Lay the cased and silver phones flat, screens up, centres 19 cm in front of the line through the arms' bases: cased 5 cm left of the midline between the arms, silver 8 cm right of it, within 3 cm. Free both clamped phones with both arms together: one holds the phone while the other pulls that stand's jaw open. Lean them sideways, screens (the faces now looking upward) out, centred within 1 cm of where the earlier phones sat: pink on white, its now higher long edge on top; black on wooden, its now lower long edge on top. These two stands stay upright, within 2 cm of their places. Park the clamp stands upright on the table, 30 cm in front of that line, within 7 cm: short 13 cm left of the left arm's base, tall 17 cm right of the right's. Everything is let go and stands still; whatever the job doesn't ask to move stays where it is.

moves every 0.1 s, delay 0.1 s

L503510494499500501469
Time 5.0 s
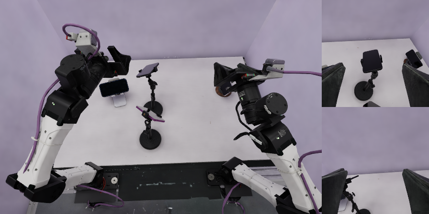C559 R552616360482473595592529526087 L461619373530505595591470473087

L506519488498499502469
L509529481497499503478
L508529476498498503500
L503520480499497501500
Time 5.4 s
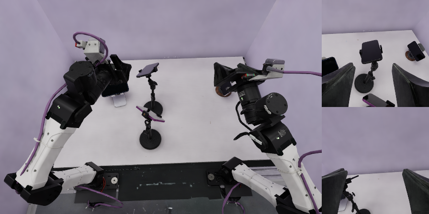C559 R552616360482473595592529526087 L464629370531512594592472473056

L501520481500496501500
L501522483500495501500
L504530480499495501500
L502518486500495500500
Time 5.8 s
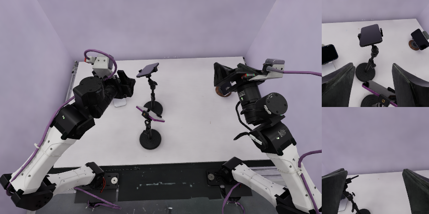C559 R552616360482473595592529526087 L467639362531518593593476474056

L500515487501495499500
L500516487502494499500
L502527482500495500500
L502519485501496499500
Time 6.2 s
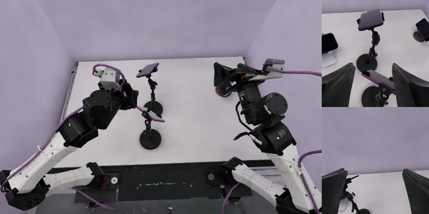C559 R552616360482473595592529526087 L469649357529521593595479475056

L500518488501495498500
L499520488501494498500
L502527483500495499500
L502519487501496498500
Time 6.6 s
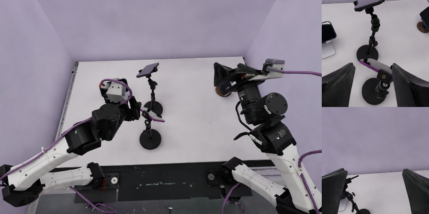C559 R552616360482473595592529526087 L471657352528524593595482476056

L500520489501496498500
L499522488501495498500
L501529483501496498500
L502521487501497498500
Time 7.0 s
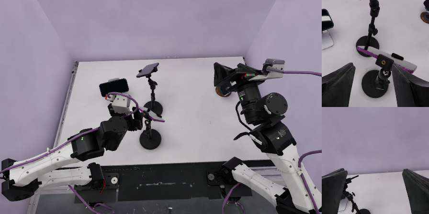C559 R552616360482473595592529526087 L472667347528526592596485476056

L499522489501496498500
L498523490502495498500
L500531485502496499500
L500523488502497499500
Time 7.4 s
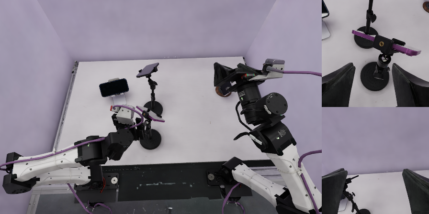C559 R552616360482473595592529526087 L474677341528528592596487475056

L501523491502495498500
L502525493503494498500
L504535491503494500500
L503527493503495500500
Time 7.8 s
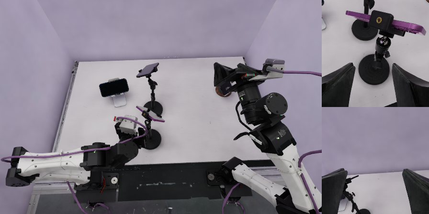C559 R552616360482473595592529526087 L475688336529528592596489474056

L505526497504493501500
L507526500505491500500
L509532499506490500500
L507524500505492499500
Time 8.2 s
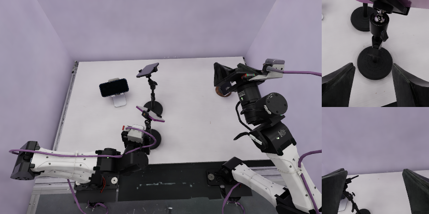C559 R552616360482473595592529526087 L478700333524529593597495476056

L505522502506492498500
L503516504507492496500
L504518505507492498500
L503519504507493500500
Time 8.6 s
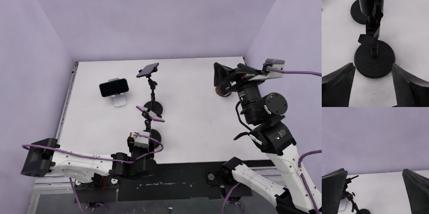C559 R552616360482473595592529526087 L481709333519528594598499481056

L502512504506494499500
L501506503506495497500
L500502505506496497500
L499500508505497498500
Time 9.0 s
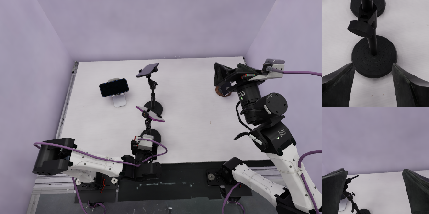C559 R552616360482473595592529526087 L482717334514527595599502484056

L499500509505497499500
L498499510505497500500
L498498511505497502500
L497498513504497502500
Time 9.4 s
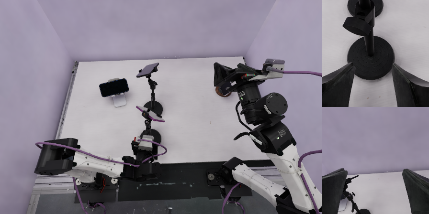C559 R552616360482473595592529526087 L483718334515525596599498484056

L497496511504498502500
L497497508503498502500
L498497505503499503500
L498497503502499503500
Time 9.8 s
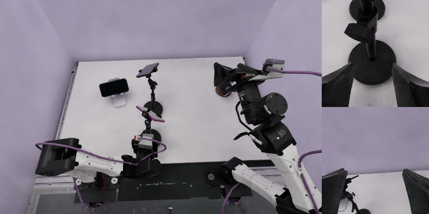C559 R552616360482473595592529526087 L483718337514523596599498486056

L497498503502499503500
L496499503502498503500
L496499503502498502500
L496499503
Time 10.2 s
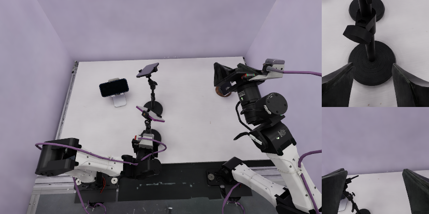C559 R552616360482473595592529526087 L483718337514523596599500485056

L497498502
L498498502
L498498501
hold
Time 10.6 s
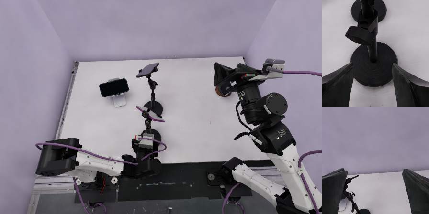C559 R552616360482473595592529526087 L483718337513522597599501486056

hold
hold
hold
L501500505
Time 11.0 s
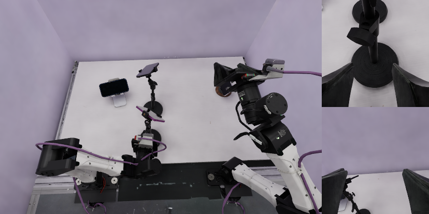C559 R552616360482473595592529526087 L482718337512522597599501487056

L501500510
L502500515500499499500
L505500516
L509502514499502498500
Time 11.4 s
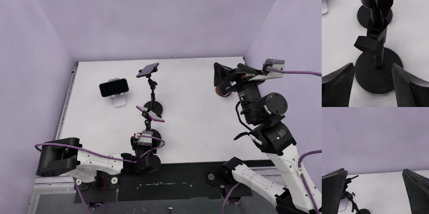C559 R552616360482473595592529526087 L481717341508520598600502491056

L511504512498504498500
L512505510498505498500
L512504509498506498500
L512503508498506498500
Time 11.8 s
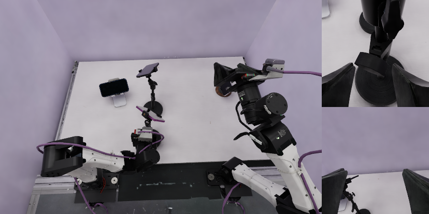C559 R552616360482473595592529526087 L480718346506519598600502493056

L512503508498506498500
L513502506498506498500
L512503504498505498500
L511503501498505498500
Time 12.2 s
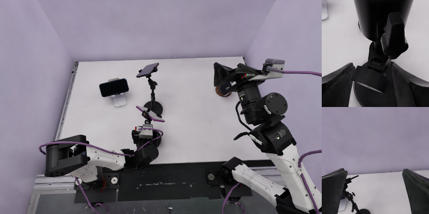C559 R552616360482473595592529526087 L481718349507520598600502493056

L510502499498505498500
L510501498498505498500
L509501498498505498500
L509501498498505498460
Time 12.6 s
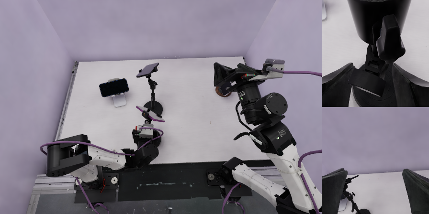C559 R552616360482473595592529526087 L481719350507520598600501492056

L508501498498504499460
L505501499499503499460
L499503499499501503479
L498503499499501504480
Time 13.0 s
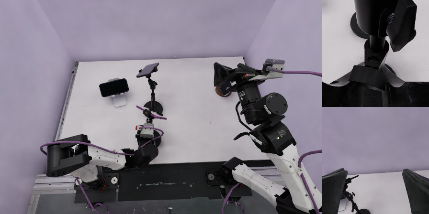C559 R552616360482473595592529526087 L484718349511520597599497489020

L498503499499501503481
L498503499499501503481
L498503499499500503490
L498503499499500503490
L498503499499500503490
L499502500
L499495500
L499489500
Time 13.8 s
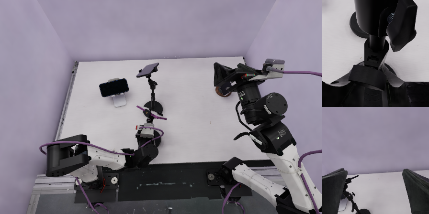C559 R552616360482474595592529526087 L484718349512521597599497488020

L501482501499502502490
L503477502500503500490
L511477505500507498490
L519477507500511495490
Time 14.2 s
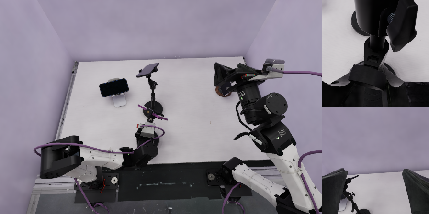C559 R552616360482474595592529526087 L483717348514526596599504484018

L528476509500515493483
L534475508501519491483
L540473507502522489483
L544471506503525488490
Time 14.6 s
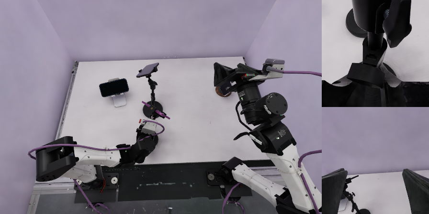C559 R552616360482474595592529526087 L484717350521530593596509475017

L546470505504527486490
L548468505504529485485
L548468503504530484485
L547468503503530483485
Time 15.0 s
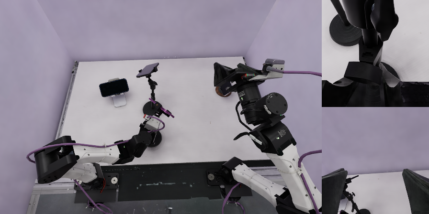C559 R552616360482474595592529526087 L490717353541534585588510454015

L546468502503530483490
L546468501503530483490
L545468500504531484490
L545468499504531485490
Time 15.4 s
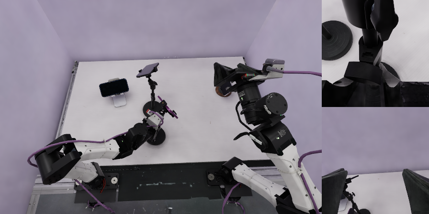C559 R552616360482474595592529526087 L495717355557535574578505437015

L542469498504531485490
L540469498504531485490
L538470496504531486490
L536471496504531487490
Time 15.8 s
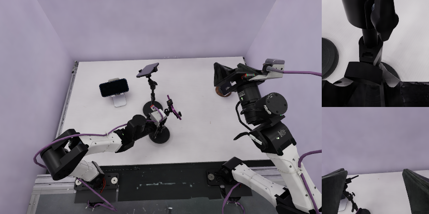C559 R552616360482474595592529526087 L501717356574536557561501421015

L535472495505531487490
L533474494505531488490
L530475494505531488490
L528477494505531489490
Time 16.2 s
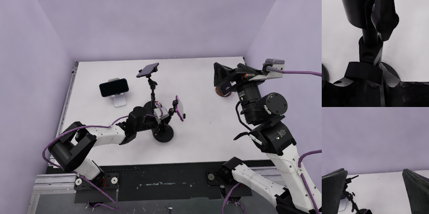C559 R552616360482474595592529526087 L508717357588534534537497407015

L525478494504529489490
L522480494504528489490
L519483494504526489490
L516486494504524489490
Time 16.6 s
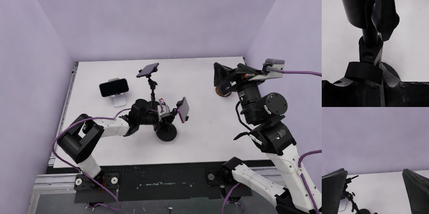C559 R552616360482474595592529526087 L512717357594532512515495401015

L513490494504518490490
L511494494503512491490
L510497495503508492490
L509499496502506493490
